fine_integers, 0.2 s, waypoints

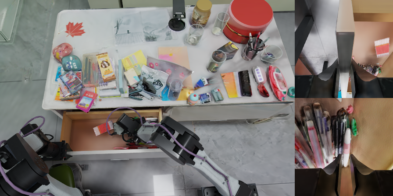R 366 62 305, 50 8 -86, 86 6 51, 15. L 212 395 395, 0 -1 -100, 100 -3 0, 17. Camera 56 51 1362, 39 -2 -92, -6 -100 0
36641,6188,30469,18666,20252,5940,1516,21207,39482,39470,22457,21853,-54,1698

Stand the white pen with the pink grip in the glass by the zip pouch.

37042,6028,30076,18662,20262,5875,1478,20983,39489,39560,22476,21868,-155,0
